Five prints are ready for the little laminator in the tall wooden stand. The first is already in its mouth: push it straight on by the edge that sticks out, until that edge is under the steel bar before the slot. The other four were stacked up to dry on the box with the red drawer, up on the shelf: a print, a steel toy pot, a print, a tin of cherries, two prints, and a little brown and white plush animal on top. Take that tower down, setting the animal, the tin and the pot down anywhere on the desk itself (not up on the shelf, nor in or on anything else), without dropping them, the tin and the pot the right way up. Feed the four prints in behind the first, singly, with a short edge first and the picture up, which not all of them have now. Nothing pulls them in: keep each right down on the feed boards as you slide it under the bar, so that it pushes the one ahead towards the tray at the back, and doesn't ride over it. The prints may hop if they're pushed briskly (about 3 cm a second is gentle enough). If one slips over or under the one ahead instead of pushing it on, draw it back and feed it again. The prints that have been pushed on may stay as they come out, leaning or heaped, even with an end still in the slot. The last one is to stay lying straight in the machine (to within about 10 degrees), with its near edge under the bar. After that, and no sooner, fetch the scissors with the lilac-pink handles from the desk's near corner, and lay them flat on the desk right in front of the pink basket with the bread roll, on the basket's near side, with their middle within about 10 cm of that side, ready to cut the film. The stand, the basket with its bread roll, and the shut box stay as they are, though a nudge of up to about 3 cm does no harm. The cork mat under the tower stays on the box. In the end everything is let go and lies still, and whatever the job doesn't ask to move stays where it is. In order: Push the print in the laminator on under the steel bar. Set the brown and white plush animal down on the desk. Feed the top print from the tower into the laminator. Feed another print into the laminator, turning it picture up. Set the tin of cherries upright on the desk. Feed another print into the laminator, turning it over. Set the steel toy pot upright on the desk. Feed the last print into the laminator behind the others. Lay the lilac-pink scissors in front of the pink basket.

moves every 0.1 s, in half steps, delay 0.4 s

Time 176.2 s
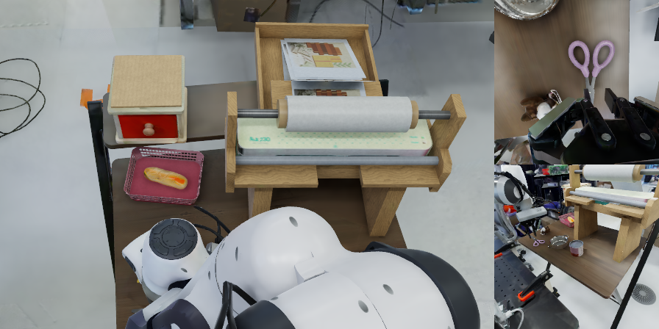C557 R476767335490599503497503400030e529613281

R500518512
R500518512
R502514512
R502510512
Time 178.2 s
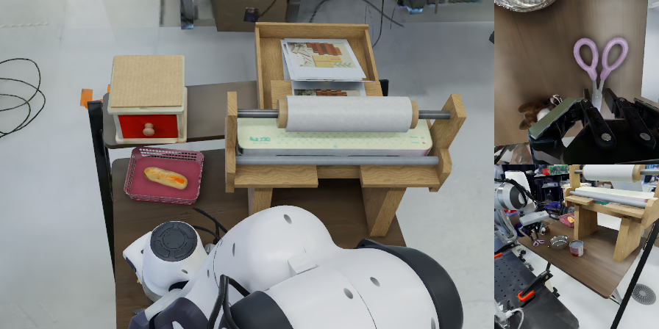C557 R475772337490599504498503400030e528618285

R502498498500500500471
R502498498500500500471
R502500498500500500474
R502500498500500500483
R502492498500500500485
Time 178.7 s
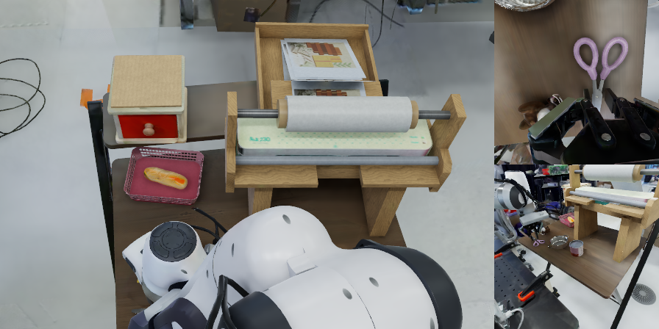C557 R475772337490599504498503400028e528618284

R502484498500500500485
R502462498500500500485
R501440496
R502418498
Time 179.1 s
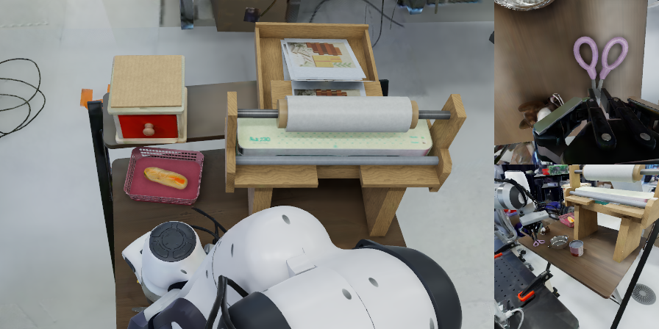C557 R475772337490599504498504400016e528617284

R503400493
R507396495
R509398494
R510418490
R510436488
R507458484
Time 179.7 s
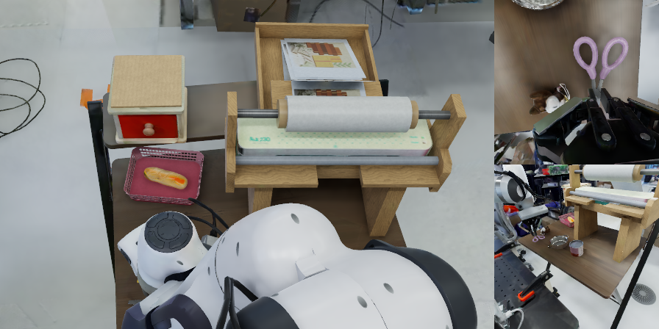C557 R474766339490599505498504400016e529614282

R505474483
R503482483
R503484485
R504484487
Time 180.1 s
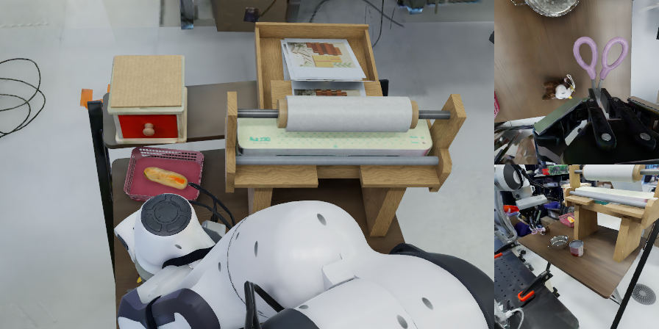C557 R474754340491599505498505400016e533607277

R502484489
R502484491
R503488493
R503492495
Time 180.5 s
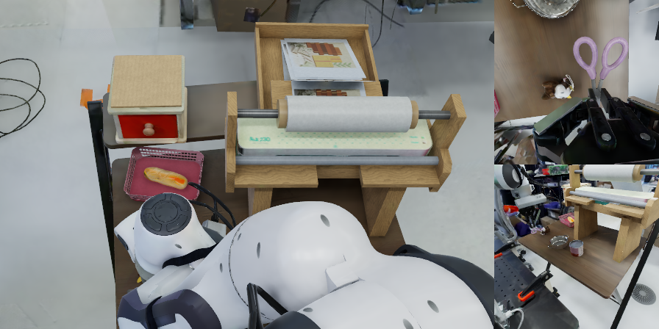C557 R475753340491599505498505400016e534606277

R502498498
hold
hold
hold
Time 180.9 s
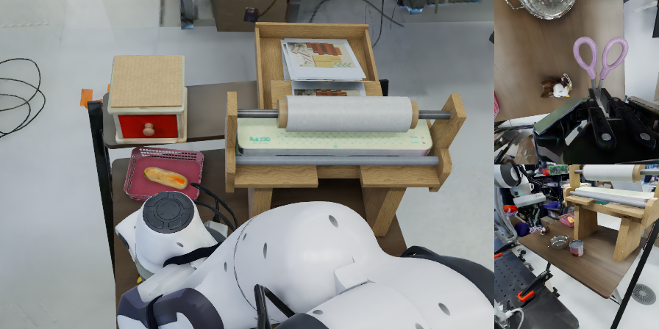C557 R475752339490599504496504400016e535605276

hold
R498502502
R498502502
R498502502
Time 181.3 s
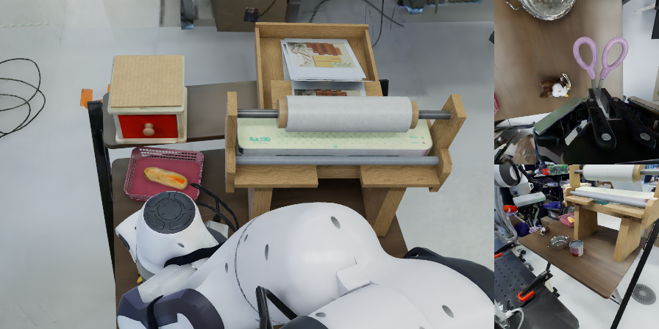C557 R475751338490599504498503400016e535604275

R498502502
R498502502
R496502513
R493504524500502500490
R485504556500504500490
R478506584500506500490
R466512625498510500490
R457518655498512500490
R451524675498514502490
R448530682498514502490
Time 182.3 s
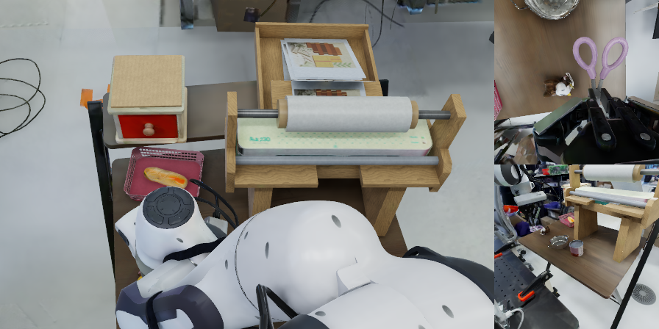C557 R475750340490599504497504400016e535604276

R450540661498512502490
R452546638498510500490
R457568600500506500490
R465586572
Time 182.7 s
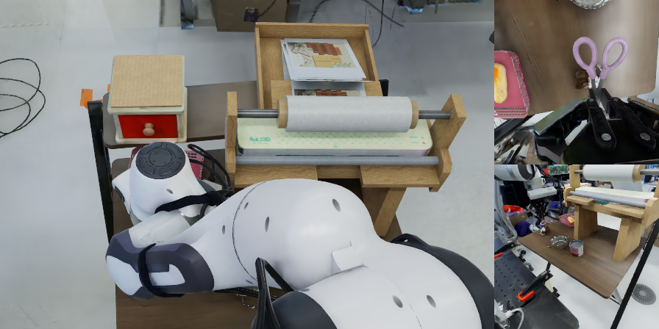C557 R471748361490599505492504400016e534613283

R474604546
R486612533
R491600526
R494584524503500495490
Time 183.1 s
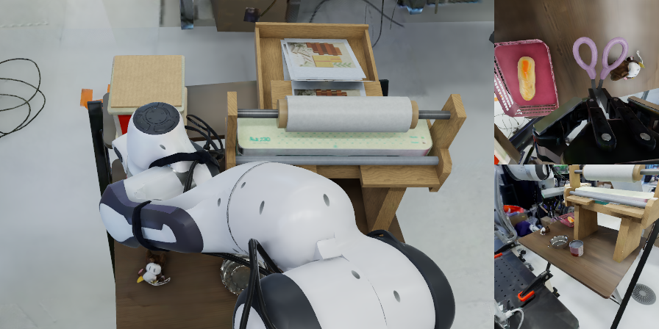C557 R466752378489599504487503401016e531628291

R494562524505500495490
R494546524507498495490
R496530521507498495490
R497522517507498495490
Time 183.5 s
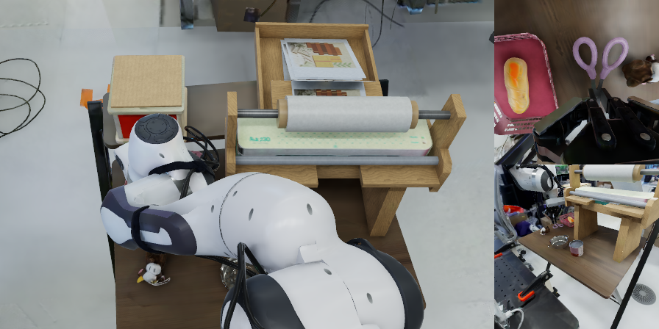C557 R464764380488599502486500401016e529639294

R499516515507498495490
R501516514507498495490
R500516512507498495514
R500516512507498495514
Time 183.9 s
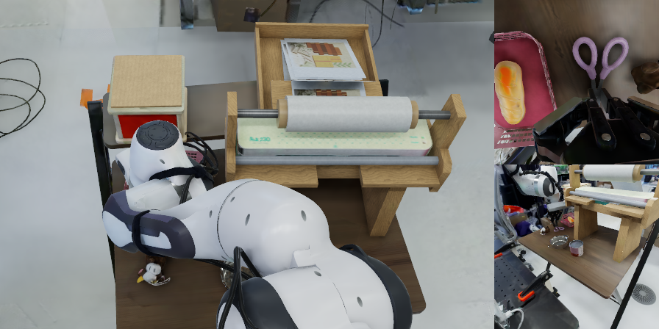C557 R464770382488599502485500401015e528645295

R500516510505498495514
R498512509504500497506
R497508507
R499504504
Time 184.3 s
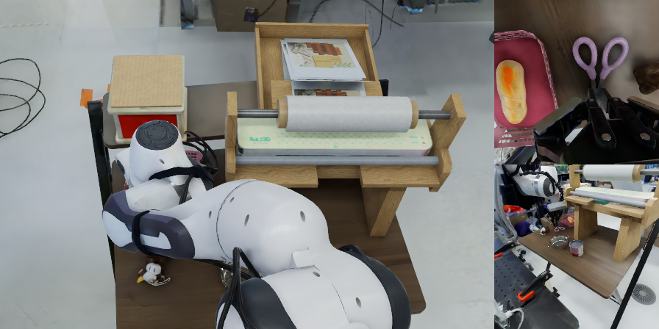C557 R464771382489599503486501401019e528646295

hold
hold
hold
hold
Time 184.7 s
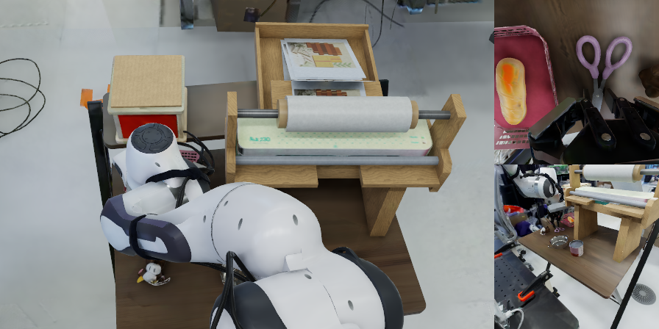C557 R464772383490599504487503401029e526647295

R502488498
R502478498
R501446496
R502414491
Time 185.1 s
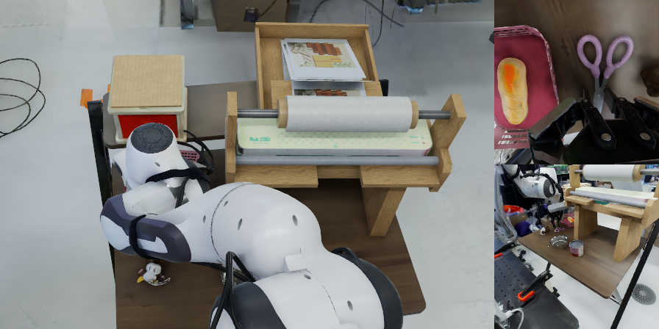C557 R464772384490599504487503401029e526648295

R503392485
R506382470
R511386443493498497540
R517394421491498498540
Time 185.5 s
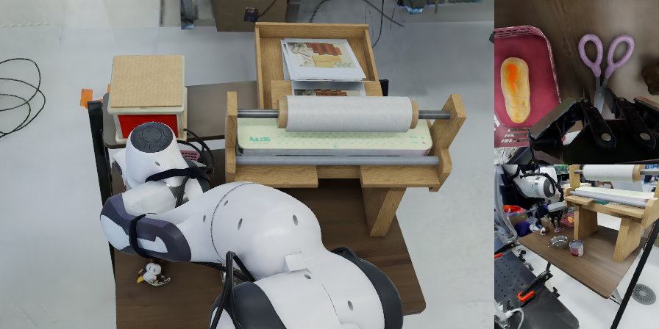C557 R463771385490599506486504401029e526647295

R519398400491498496540
R521400390491498496540
R523414400493498495537
R523430412495498495528
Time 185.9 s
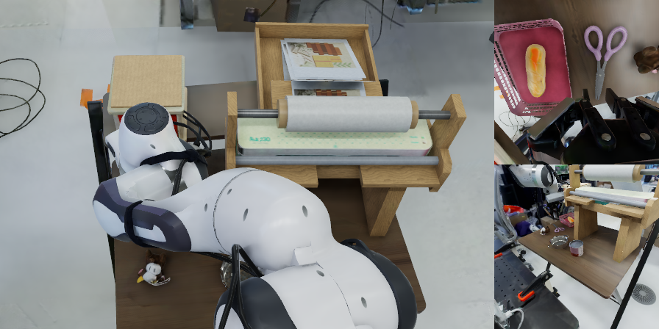C557 R461758387489599508485507401032e527639294

R526454434495498497520
R522472449495498497510
R519484462
R515488471
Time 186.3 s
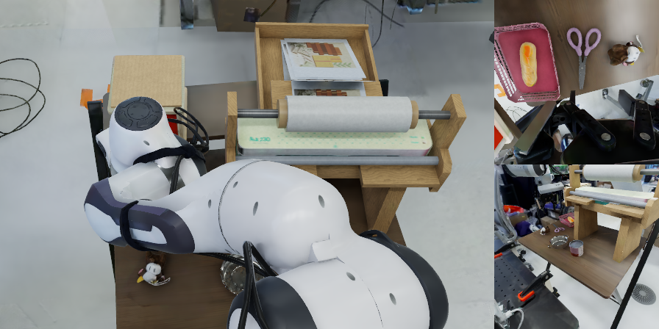C557 R460745377489599507485505401073e530625289

R511486475
R510484478
R510484480
R509488484
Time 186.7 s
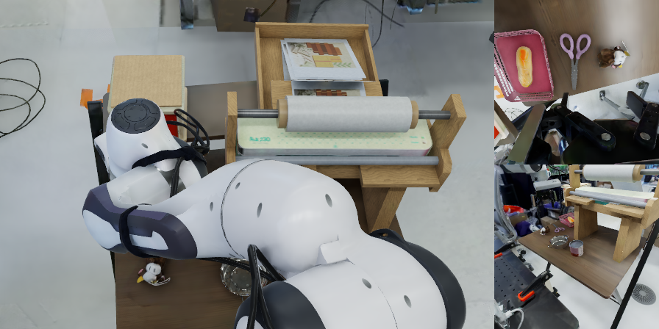C557 R462742373490599506486505401088e531620287

R506492489
R501498494
hold
R496504503
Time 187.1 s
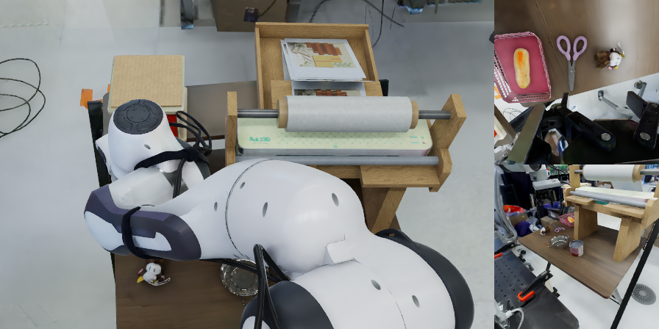C557 R463741371490599505486504401088e533618286

R497504505
R497504505
R497504505
R497504505
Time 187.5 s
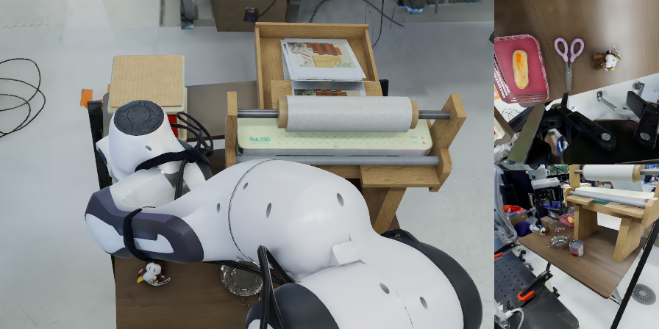C557 R464740369491599505486503401088e533616285

R497504505
R497504505
R497504505
R497504505
R497504505
R497502505
R497502505
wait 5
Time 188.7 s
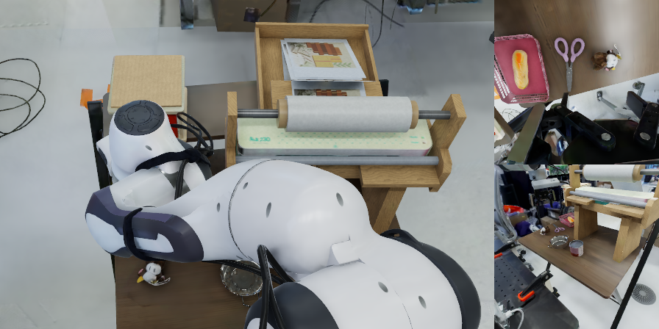C557 R464740370490599505486503401088e533617285

hold
hold
hold
hold
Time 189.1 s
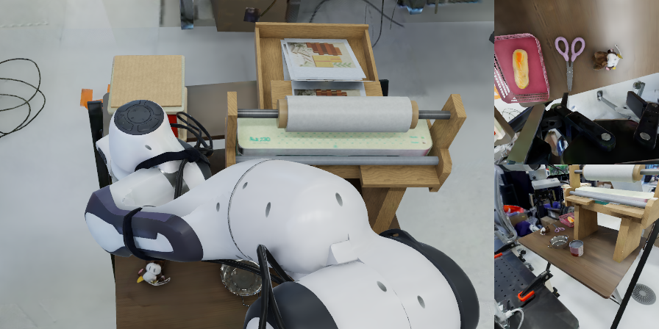C557 R463741370490599505486503401088e533617286

done
